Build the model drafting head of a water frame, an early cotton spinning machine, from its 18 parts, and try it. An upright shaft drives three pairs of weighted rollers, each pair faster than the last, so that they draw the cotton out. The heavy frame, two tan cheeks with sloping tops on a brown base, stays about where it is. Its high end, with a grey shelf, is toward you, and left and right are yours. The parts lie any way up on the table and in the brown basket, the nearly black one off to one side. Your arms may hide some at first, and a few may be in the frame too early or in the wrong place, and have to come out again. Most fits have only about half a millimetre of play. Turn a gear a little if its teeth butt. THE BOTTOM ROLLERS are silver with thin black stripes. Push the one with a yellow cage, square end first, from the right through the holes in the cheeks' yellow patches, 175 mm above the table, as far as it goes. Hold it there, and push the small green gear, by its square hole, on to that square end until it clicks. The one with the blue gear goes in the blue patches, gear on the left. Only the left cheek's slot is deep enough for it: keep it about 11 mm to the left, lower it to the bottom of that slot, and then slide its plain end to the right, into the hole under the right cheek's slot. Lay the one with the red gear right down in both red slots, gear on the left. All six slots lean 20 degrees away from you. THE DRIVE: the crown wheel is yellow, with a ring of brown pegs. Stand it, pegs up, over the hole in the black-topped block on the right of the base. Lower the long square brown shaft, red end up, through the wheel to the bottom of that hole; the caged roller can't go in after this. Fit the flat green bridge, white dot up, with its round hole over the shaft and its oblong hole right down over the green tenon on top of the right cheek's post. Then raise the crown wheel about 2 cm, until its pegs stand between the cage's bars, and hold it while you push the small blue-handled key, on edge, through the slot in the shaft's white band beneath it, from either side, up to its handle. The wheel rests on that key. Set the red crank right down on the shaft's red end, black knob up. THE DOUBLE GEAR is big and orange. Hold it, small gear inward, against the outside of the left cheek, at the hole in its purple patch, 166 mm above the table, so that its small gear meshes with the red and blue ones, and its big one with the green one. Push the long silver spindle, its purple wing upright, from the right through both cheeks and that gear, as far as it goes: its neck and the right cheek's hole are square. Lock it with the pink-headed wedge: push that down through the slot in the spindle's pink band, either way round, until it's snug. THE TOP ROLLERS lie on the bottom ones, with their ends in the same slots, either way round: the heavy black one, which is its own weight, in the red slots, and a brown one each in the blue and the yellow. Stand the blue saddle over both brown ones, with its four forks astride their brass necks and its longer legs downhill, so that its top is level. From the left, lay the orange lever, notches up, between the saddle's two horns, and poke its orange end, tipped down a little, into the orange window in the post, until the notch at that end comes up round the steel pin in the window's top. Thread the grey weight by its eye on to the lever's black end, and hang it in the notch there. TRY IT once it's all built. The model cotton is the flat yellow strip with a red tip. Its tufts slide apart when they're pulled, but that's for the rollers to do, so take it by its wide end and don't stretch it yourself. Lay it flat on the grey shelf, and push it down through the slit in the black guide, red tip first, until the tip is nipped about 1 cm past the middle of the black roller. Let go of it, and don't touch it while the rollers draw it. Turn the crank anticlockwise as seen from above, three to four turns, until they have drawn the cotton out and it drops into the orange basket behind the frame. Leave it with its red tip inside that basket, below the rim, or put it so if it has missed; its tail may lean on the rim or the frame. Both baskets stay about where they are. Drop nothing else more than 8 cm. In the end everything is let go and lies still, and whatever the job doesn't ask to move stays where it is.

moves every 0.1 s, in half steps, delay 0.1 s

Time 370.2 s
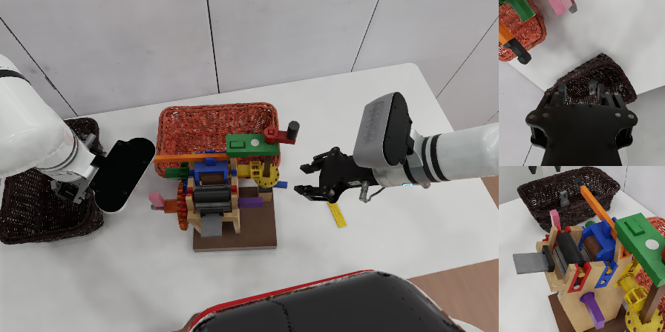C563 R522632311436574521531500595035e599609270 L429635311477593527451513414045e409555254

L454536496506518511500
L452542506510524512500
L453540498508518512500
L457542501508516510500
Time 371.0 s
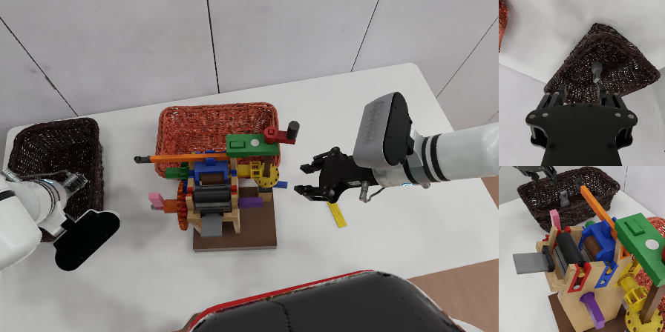C563 R522632311436574521531500595035e599609270 L412650314472584545427512433045e400564240

L458554505506518510500
L461554508506518510500
L460556514510522512500
L463558508508520512500
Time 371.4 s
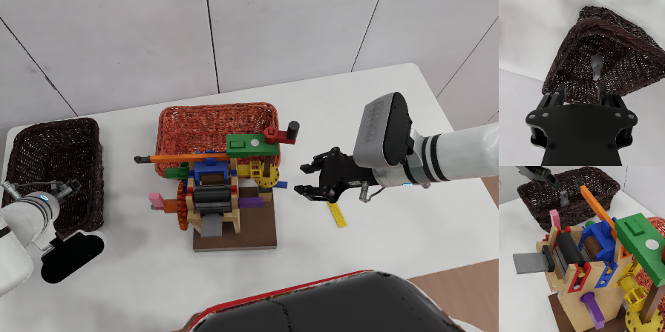C563 R522632311436574521531500595035e599609270 L403660317472579555417509445045e398571234

L465560509506518510500
L466562513508520510500
L465562511506520511500
L481542502503512507500
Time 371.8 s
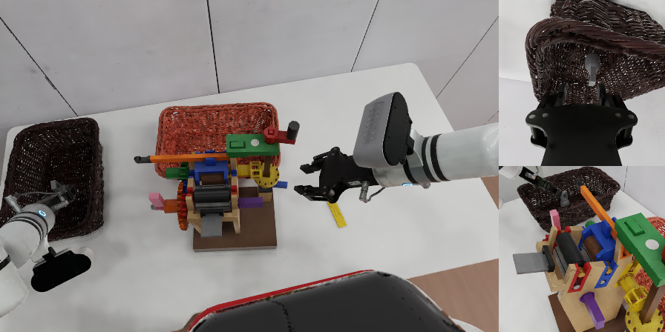C563 R522632311436574521531500595035e599609270 L395671320474573563410504458045e399579228

L489532506503510505500e510540482
L490532510503510503500e513544480
L485536503502506502500
L491530504502506502500
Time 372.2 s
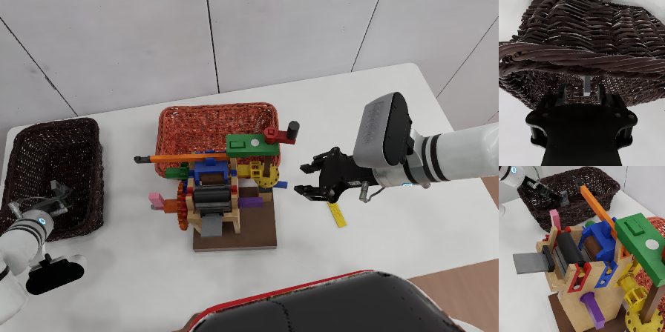C563 R522632311436574521531500595035e599609270 L392677321475571566407502463045e401586225

L492522507503506503500
L495518505502506502500e514532485
L495516503e514532485
L498520500502500498500
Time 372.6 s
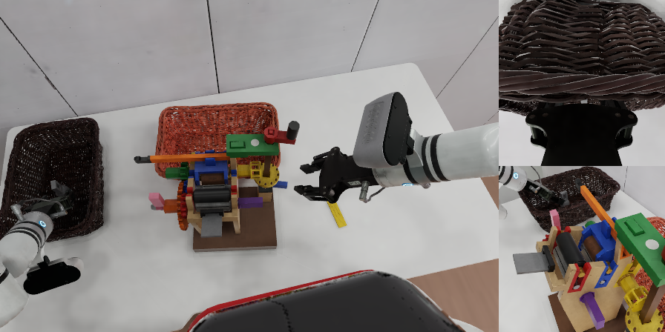C563 R522632311436574521531500595035e599609270 L390680323476570568405500467045e403591224

L498520500502502500500
L498518500502504500500
L498510502
L500504500
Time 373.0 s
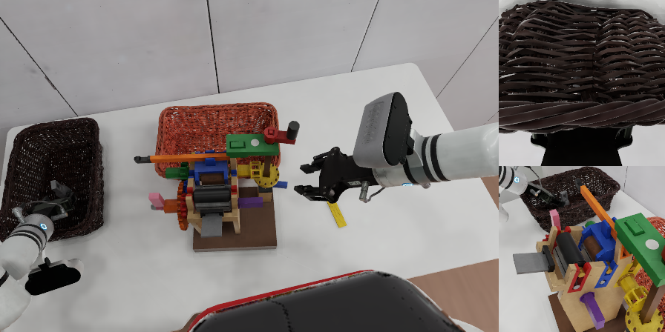C563 R522632311436574521531500595035e599609270 L389683323477568569405500469045e404594223

hold
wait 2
L498512510500502502500
L496520520
L499522522
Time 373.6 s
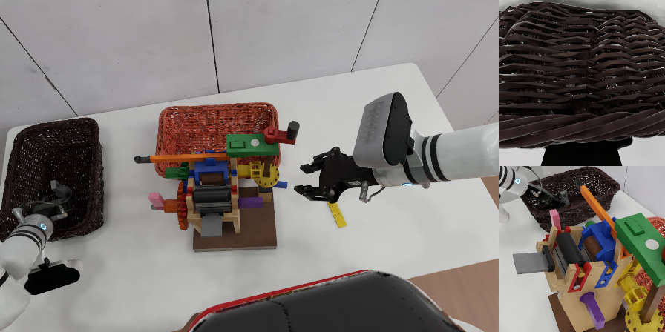C563 R522632311436574521531500595035e599609270 L388685325477568569405499469045e406596224

L502516521
L501514515
L502508509e512516501
L504508509e515518499
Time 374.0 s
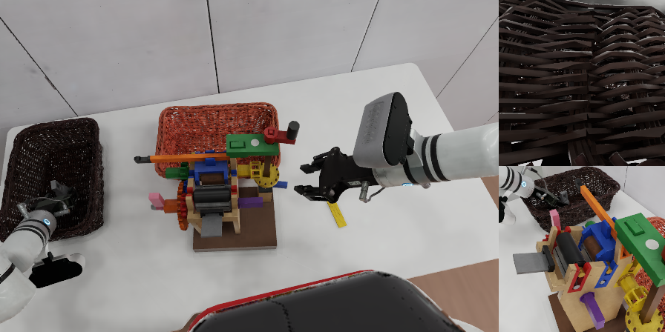C563 R522632311436574521531500595035e599609270 L387687328477568570404497471045e408598228

L501514506
L499514506
L501510513
L504508511
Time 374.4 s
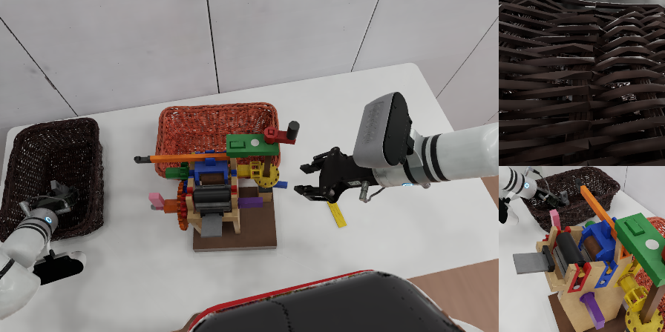C563 R522632311436574521531500595035e599609270 L386689329477568569405499469045e410600229

L505504505500502500460
L503500503500502500460
L502500500500502500468
L500500500500500500472e505506497
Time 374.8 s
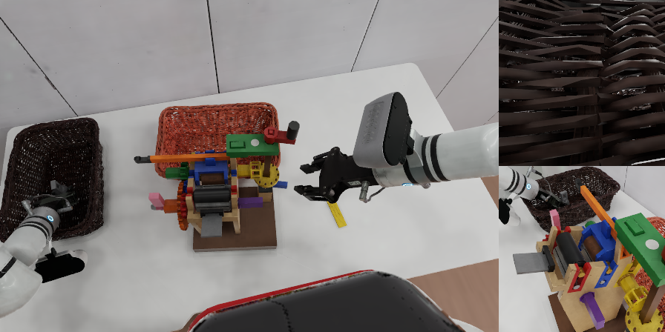C563 R522632311436574521531500595035e599609270 L387690330478568570405499470029e410600230

L500500500500500500472e505508497
L502502498500498498472
hold
hold
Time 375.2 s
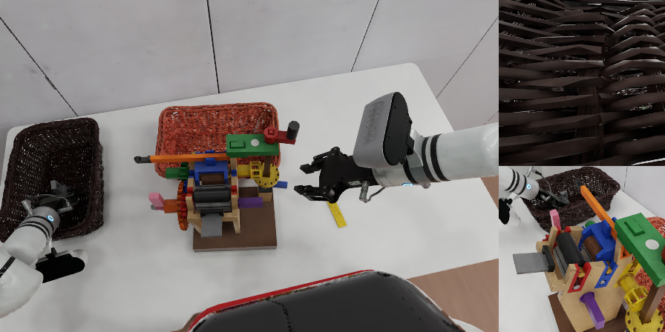C563 R522632311436574521531500595035e599609270 L387690330477568570405499470029e411601230

hold
hold
hold
hold
